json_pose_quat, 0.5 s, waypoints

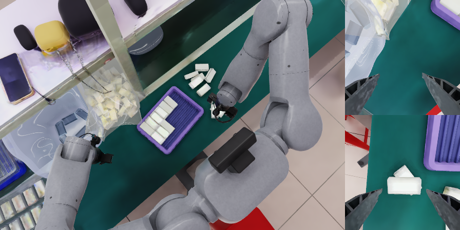R 187 -228 64, 0 0 -100, 98 20 0, 82. L 348 333 132, 0 0 -100, -77 -63 0, 81. Camera 120 124 1089, 18 -15 -97, -64 -77 0
{"right": {"position": [0.187, -0.228, 0.064], "rotation": [0.001, 0.634, 0.774, 0.001], "gripper": 0.082}, "left": {"position": [0.348, 0.333, 0.132], "rotation": [0.000, -0.903, 0.429, 0.001], "gripper": 0.081}}

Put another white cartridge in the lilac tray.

{"right": {"position": [0.188, -0.229, 0.043], "rotation": [0.001, 0.634, 0.774, -0.001], "gripper": 0.080}, "left": {"rotation": [0.003, -0.902, 0.432, -0.005], "gripper": 0.082}}
